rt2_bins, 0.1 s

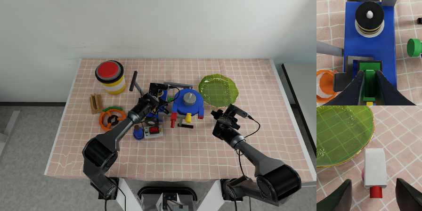R 331 -296 129, 58 -41 -71, -59 -81 -1, 50. L 398 72 161, 49 -7 -87, -15 -99 0, 11. Camera -42 36 947, 47 2 -88, 1 -100 -2

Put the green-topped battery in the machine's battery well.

0 128 128 128 128 128 128 131 128 128 126 128 128 128 255
